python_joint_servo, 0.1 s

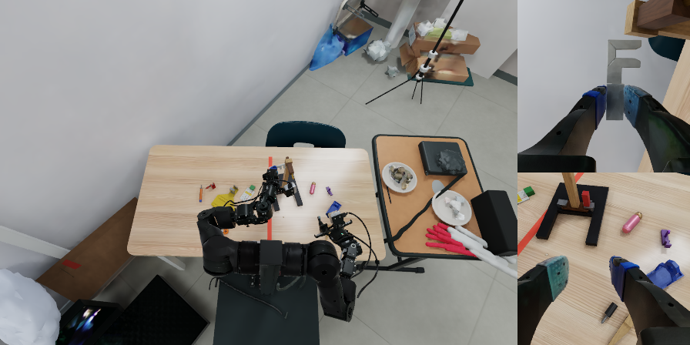R joints -35 20 29 108 28 44 -18, 237 -226 179, 80 38 -46, 42 -91 -3, 33. L joints -47 -21 72 112 25 -8 73, 375 -13 327, 96 -18 -20, -23 -15 -96, 13. Camera -160 24 1328, 46 2 -89, 4 -100 0
right.servo_j([-0.605, 0.356, 0.513, 1.877, 0.488, 0.773, -0.321])
right.gripper.move(0.033)
left.servo_j([-0.825, -0.369, 1.251, 1.956, 0.432, -0.133, 1.269])
left.gripper.move(0.013)

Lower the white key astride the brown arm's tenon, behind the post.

right.servo_j([-0.650, 0.380, 0.491, 1.871, 0.438, 0.732, -0.227])
right.gripper.move(0.034)
left.servo_j([-0.928, -0.324, 1.289, 1.780, 0.522, -0.127, 1.122])
left.gripper.move(0.000)
